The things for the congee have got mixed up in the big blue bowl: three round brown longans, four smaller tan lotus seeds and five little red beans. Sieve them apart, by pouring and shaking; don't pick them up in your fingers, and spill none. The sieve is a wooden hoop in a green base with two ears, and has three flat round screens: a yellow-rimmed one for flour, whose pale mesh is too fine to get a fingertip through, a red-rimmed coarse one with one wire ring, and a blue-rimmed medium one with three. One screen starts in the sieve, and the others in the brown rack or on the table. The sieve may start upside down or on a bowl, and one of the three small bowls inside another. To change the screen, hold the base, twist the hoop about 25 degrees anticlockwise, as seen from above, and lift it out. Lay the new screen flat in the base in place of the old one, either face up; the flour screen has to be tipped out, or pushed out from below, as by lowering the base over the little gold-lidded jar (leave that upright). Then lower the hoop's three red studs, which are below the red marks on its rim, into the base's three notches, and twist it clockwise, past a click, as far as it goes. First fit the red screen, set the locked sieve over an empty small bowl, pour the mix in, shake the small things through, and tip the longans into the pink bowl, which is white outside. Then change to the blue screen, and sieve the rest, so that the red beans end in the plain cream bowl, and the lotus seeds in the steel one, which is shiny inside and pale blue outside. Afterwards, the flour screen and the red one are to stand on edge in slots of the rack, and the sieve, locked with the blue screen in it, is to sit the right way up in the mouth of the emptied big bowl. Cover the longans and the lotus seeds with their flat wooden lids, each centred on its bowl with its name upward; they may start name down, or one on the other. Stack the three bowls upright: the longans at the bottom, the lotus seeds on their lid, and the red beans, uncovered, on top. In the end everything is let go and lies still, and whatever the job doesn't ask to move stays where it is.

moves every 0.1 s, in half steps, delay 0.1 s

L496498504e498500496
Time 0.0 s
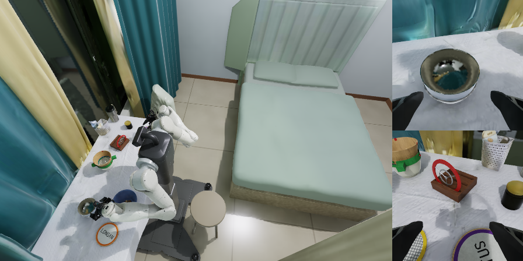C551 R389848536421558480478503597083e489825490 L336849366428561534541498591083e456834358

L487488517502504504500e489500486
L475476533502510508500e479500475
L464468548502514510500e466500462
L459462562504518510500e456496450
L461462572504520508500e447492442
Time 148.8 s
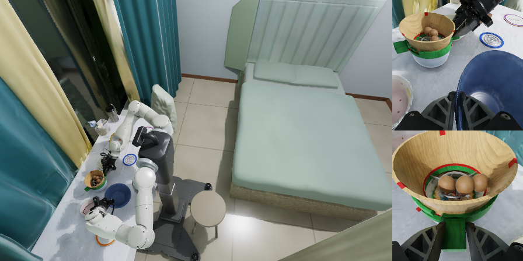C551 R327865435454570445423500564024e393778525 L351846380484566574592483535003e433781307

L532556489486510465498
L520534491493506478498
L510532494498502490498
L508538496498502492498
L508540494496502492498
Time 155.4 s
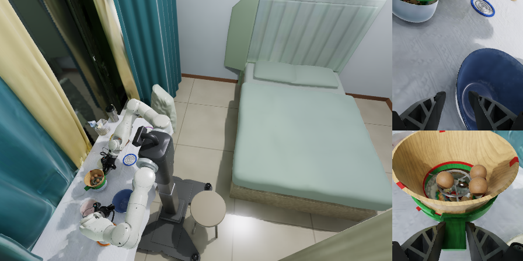C551 R328863435455571446423500564024e392772524 L357861372508573567588463530029e418775307

R496492498
R496492498
R496492498
R496492498
R496494498
R496496498
R496496500
R496496500
R496496500
R498498500
R498498500
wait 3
L503492476492488500515
L506486452484476503515
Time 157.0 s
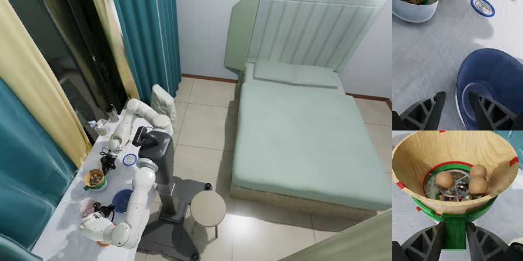C551 R327862435455570445423500564024e392772524 L357861371507574567588464532032e420776307

L506480446482470505509
L504478448482472505500
L506484446482472505500
L505488444480472503500e567530515
L507494444480472503500e561528517
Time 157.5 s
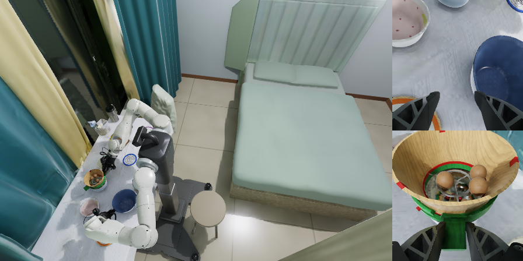C551 R327862435454570445423500564024e392772524 L359857356490584552576473559043e440782308

L502496448482472505500
L505506442482472505500
L507512442480472503500
L508516446482474503500
L504514458486480503500
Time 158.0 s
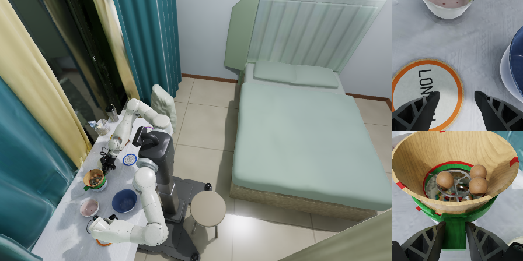C551 R327862435454570445423500564024e392772524 L360859341476591533559487580043e452787312

L504512464488482503500
L503506482492490502500
L503506486494492500500
L501506482494492500500e506494500
L503508482494492500500e506490500
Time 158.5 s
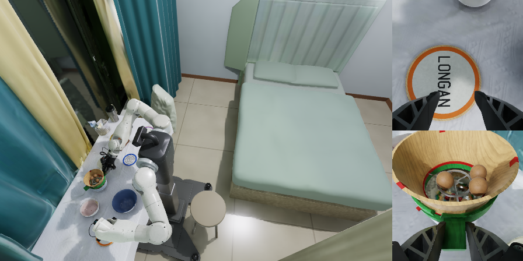C551 R327862435454570445423500564024e392772524 L361861334471593522549494587043e456790315

L503506484494494500500
L501504488496494502500
L502502490496494502500
L502502492
L502504492496496500500e500488496
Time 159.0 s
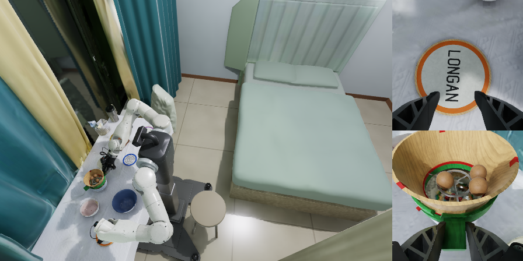C551 R327862435454570445423500564024e392772524 L361863330469594517544498590043e458789315

L502504490496494500500e500488496
L502502494
hold
hold
hold
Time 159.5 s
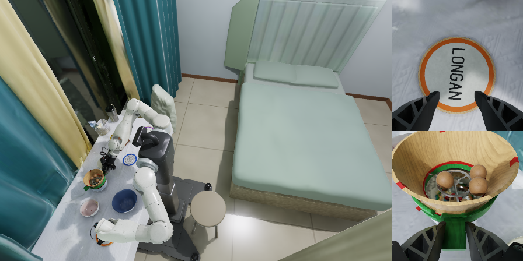C551 R327862435454570445423500564024e392772524 L361864329469594515542500591043e458788315

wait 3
R502492490498500498490
R505484482496500496490
R507480476494500496490
R509480472494500494490
R509480474496500494490
R509480474496500494490
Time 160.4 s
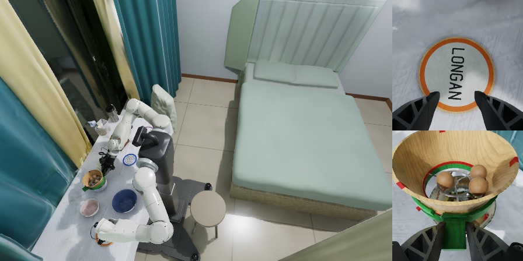C551 R328858431456569443424506565024e392772524 L361863329469594515542500591043e458788315

R507486480
R507494478496500496490
R509498472494500494490
R511500467494500492490
R511500469494500492490
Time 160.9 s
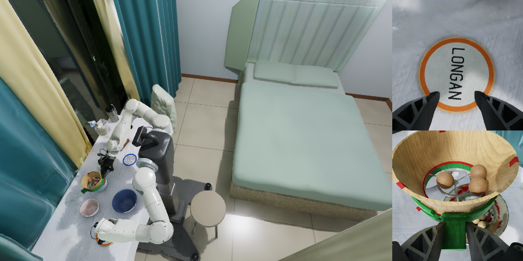C551 R329855425459569440425512565024e390772522 L361863329469594515542500591043e458788315

R511498469494502492490
R511500467494502492490
R511500467494500494490
R511500471494500494490
R509500472494500494490
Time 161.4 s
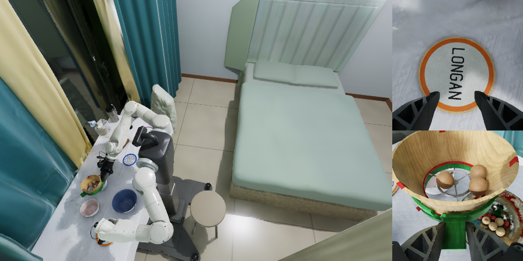C551 R332855418462567437427520566024e388774519 L361863329469594515542500591043e458788315

R509500470494502494490
R511500469494502492490
R513500467494500492490
R511498467494500492490
R511498467494500492490
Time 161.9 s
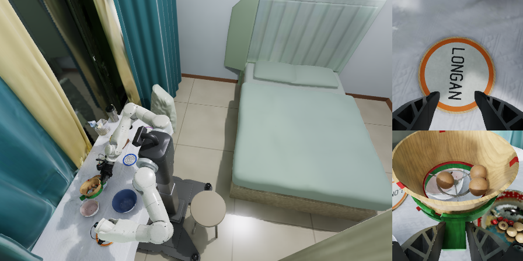C551 R333854411464566434430528566024e386776517 L361863329469594515542500591043e458788315

R511500467494500492490
R511500471494500494490
R511500471494502494490
R509500470494502492490
R511500467492500492490
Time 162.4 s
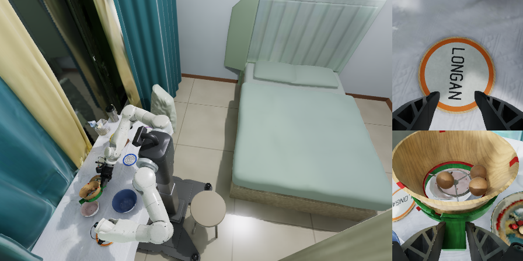C551 R335854404467564431433535565024e384779513 L361863329469594515542500591043e458788315

R511498469492500492490
R513500467494502492490
R512498465494500494490
R513498467494500492490
R509498474494500492490
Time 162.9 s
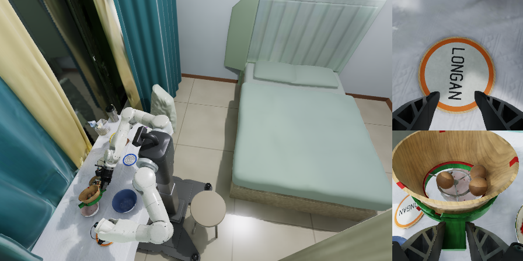C551 R337854397470562428436543564024e383781510 L361863329469594515542500591043e458788315

R509498472494500494490
R511500469494502494490
R513500467492502492490
R513500467492500492490
R511498467494500492490
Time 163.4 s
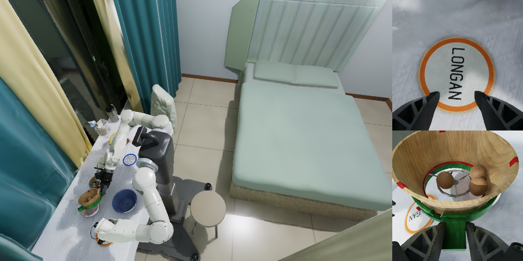C551 R339853390472559425440550562024e382784507 L361863329469594515542500591043e458788315

R512498465494500492490
R513498467494502492490
R511500471494502494490
R511498471494500494490
R511498469492500492490
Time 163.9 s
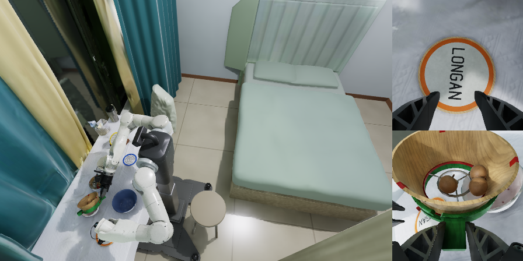C551 R341853383474557422444557560024e381787503 L361863329469594515542500591043e458788315

R513498467492500492490
R513500467494500492490
R512498465494500492490
R511496467492502494490
R511498471492502494490
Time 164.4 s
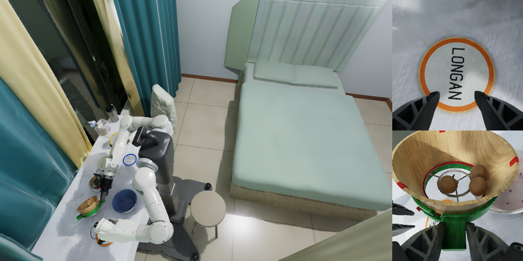C551 R342852376476553419448563557024e380790498 L361863329469594515542500591043e458788315

R513500473494500492490
R509498480496498494490
R507500482
R509506482498500496490
R511508481496500496490
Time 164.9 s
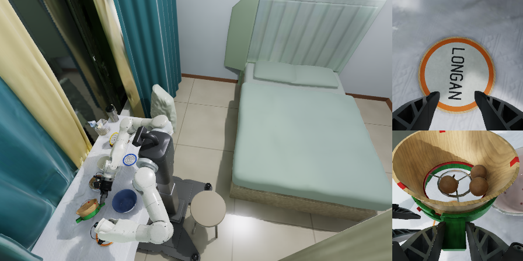C551 R344852371477551417451568555024e380793495 L361863329469594515542500591043e458788315

R509506484496500496490
R507506484
R507504484496500496490
R507504486
R507504488
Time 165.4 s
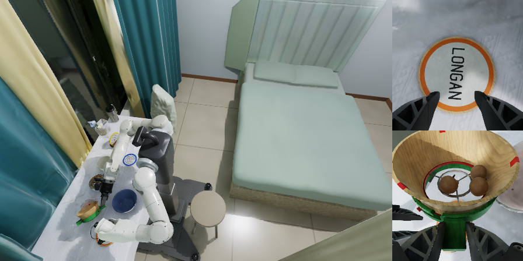C551 R345854368478550416454570554024e380795493 L361863329469594514542500591043e458788315

R507502488498500498490
R508502490498500496490
R506502490
R506502490498498498490
R508502490
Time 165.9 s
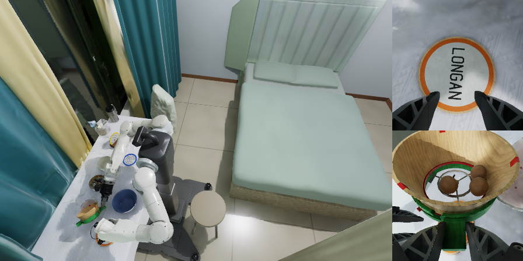C551 R345855366478549416455572553024e380796491 L361863329469594514542500591043e458788315

R510504490498498498490
R509504488
R508504490498500498490
R508504490498500496490
R510504490
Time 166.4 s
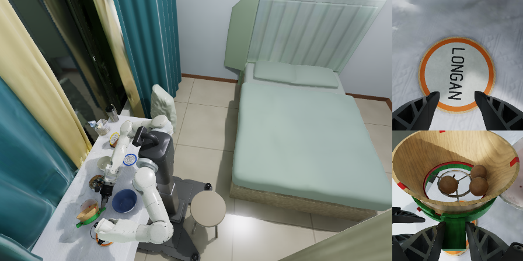C551 R345855365478548415456573552024e380798490 L361863329469594514542500591043e458788315

R508504490498498498490
R508502492
R506502496
R506500496
R506500496
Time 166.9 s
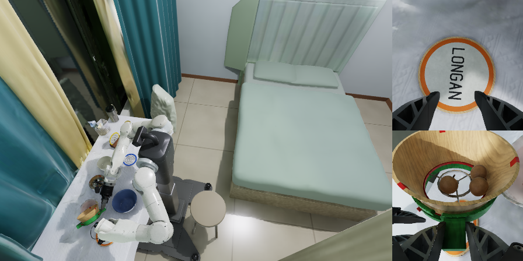C551 R346856364478547414457574552024e381798489 L361863329469594514542500591043e458788315

R506500496
R508500496
R506502498
R504502498
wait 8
R500498502494500494490
R498496502490500490490
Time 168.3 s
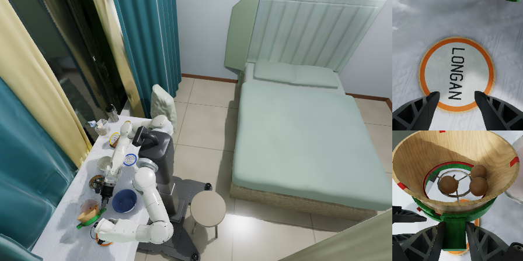C551 R347856363480546414457575550024e381799489 L361863329469594514542500591043e458788315

R492498506487502489490
R490496506485502489490
R492498506487502489490
R490496506487502489490
R492494506485502489490
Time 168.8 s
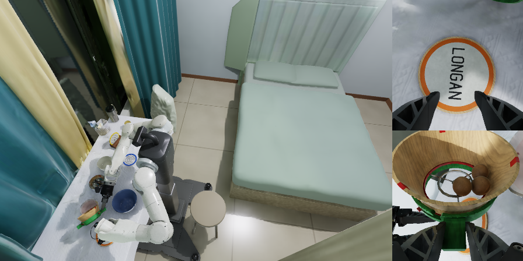C551 R347855363484538409464584541024e383802490 L361863329469594514542500591043e458788315

R490496508487502489490
R490496508487502487490
R488492507485502489490
R490494508487502489490
R490496508487502489490
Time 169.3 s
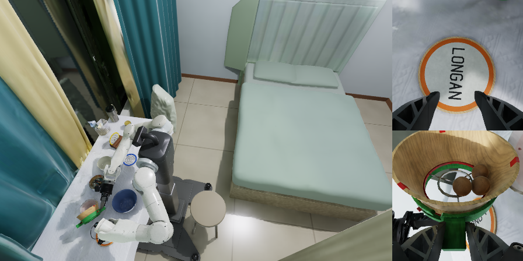C551 R346854364488528405473591531024e384805491 L361863329469594514542500591043e458788315

R488494509487502489490
R490494508487502489490
R490492508485502489490
R490494510485502489490
R488496511487502489490
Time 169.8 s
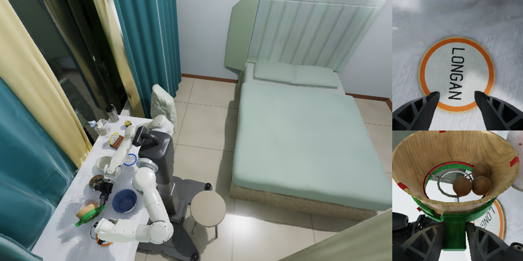C551 R345852366490518402483597520024e386808491 L361863329469594514542500591043e458788315

R488496509487502487490
R488496507487502487490
R490494506485500489490
R490492506485500489490
R488494509487502489490
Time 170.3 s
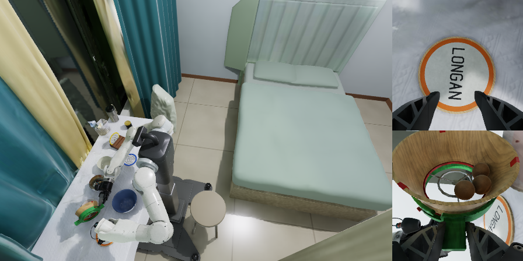C551 R343851368491507401494599508024e388811489 L361863329469594514542500591043e458788315

R490494508487502489490
R490494506488502491490
R492496504492500492490
R494496504494500494490
R492492504492502494490
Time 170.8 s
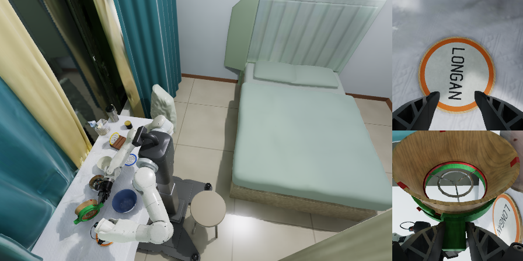C551 R342851369492499400502600499024e389813487 L361863329469594514542500591043e458788315

R494492504492502492490
R494496504494500494490
R494496504494500494490
R492494504492500494490
R494494504492502492490
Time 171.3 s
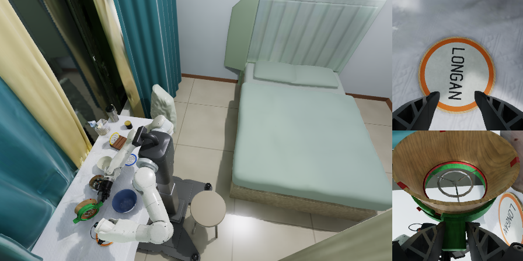C551 R341850370491493401507600493024e390815486 L361863329469594514542500591043e458788315

R494496504494502494490
R494496504494500494490
R492494506494500494490
R492494504492502494490
R494494504492502494490
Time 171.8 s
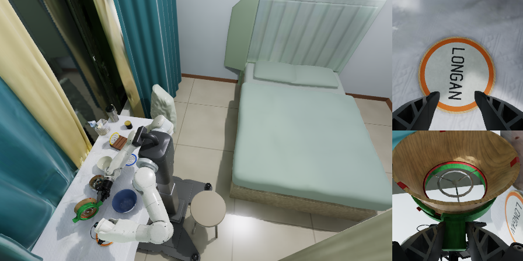C551 R340849371491488401512598487024e390816484 L361863329469594514542500591043e458788315

R496496502
R496496502
R498496500
R498496500
R498496500
R498496500
R498496500
hold
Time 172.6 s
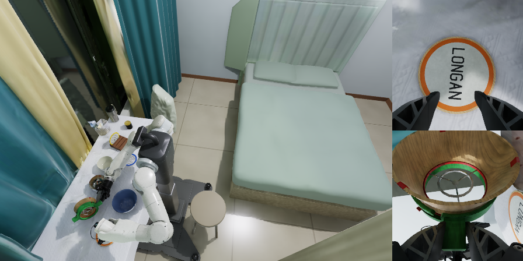C551 R339848372490486402514598484024e391816484 L361863329469594514542500591043e458788315

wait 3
R502490498506500506490
R504480494512500509490
R504468494513500511490
R504476496506500508490
R504478496506498508490
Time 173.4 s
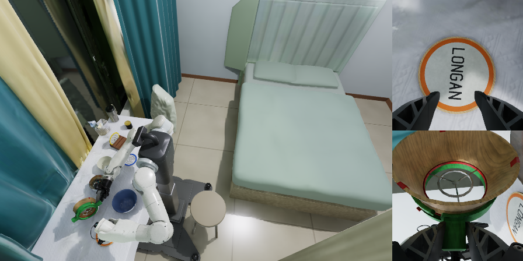C551 R340845371490492401509599491024e390814488 L361863329469594514542500591043e458788315

R504478496510500510490
R504468494513500511490
R504478496508500508490
R500488500
R498500502
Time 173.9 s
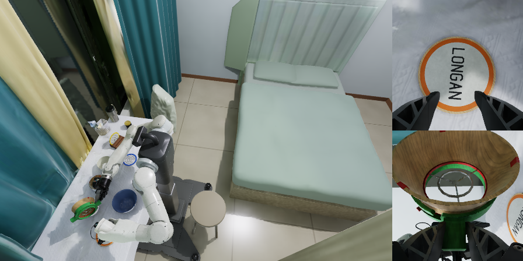C551 R341840369491499400502600499024e388810493 L361863329469594514542500591043e458788315

R496502502
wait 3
R500500504e502502502
R505500512500498502490e509508512
R511498524500498506490e519516523
R516500535500500508490e530524535
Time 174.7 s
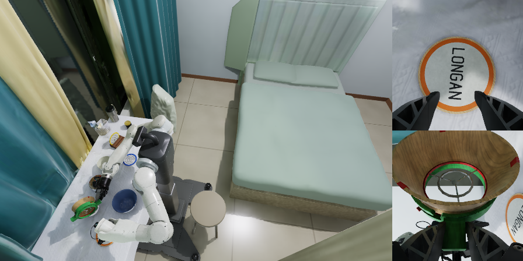C551 R342840371492499400500600499024e389811495 L361863329469594514542500591043e458788315

R520498547500500510490e542528544
R519502561505500514490e552532552
R514504577509504520490e563530559
R508510592513508525490e573528565
R507518606521508529490e581522566
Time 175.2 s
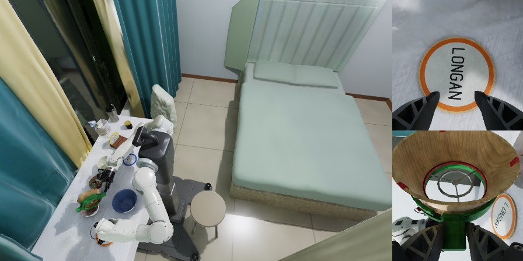C551 R346841386490505401485599506024e401817507 L361863329469594514542500591043e458788315

R501526620529510531490e587514568
R494532634536514534490e591504568
R491536647544516538490e593494566
R489538657552516538490e591484562
R489530663558516537490e587474558
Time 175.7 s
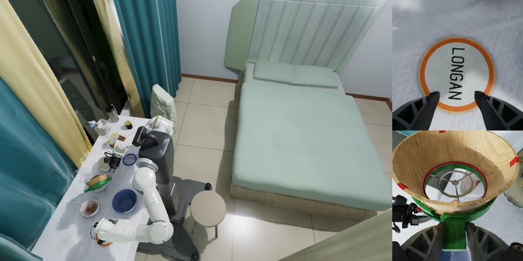C551 R344850420475532409458581540024e423818524 L361863329469594514542500591043e458788315

R490522665562514535490e580466552
R491510661564512535490e572460547
R491496653562510533490e564456541
R494484634555508529490e554456534
R493476614549506526490e541458528
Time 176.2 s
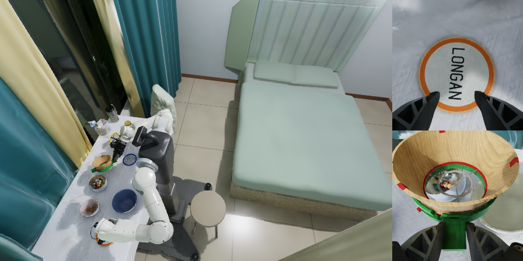C551 R341854461451564441446531578024e441810536 L361863329469594514542500591043e458788315

R496476588541504520490e531464521
R497478562531504515490e521474515
R500486536518502509490e512484507
R501492514508500504490e504492504
hold
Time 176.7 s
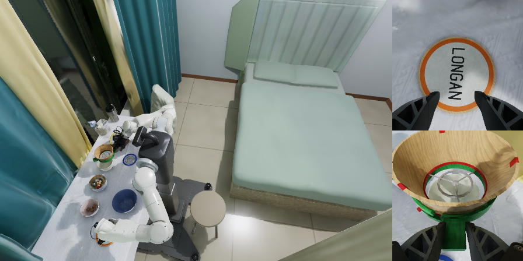C551 R340849478440570461447501584024e447803540 L361863329469594514542500591043e458788315

hold
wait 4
R494510496
R488520491
R485526487
R485524487
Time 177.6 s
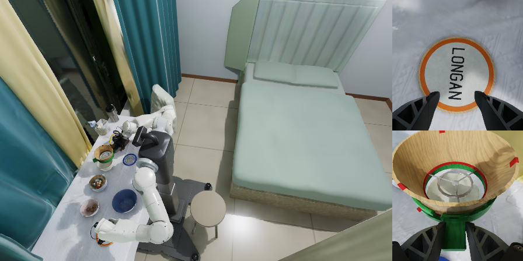C551 R339851478439570462446500584024e446804539 L361863329469594514542500591043e458788315

R487522489e478504497
R492516492e482494503
R490514494502498498490
R488516495
R490516490
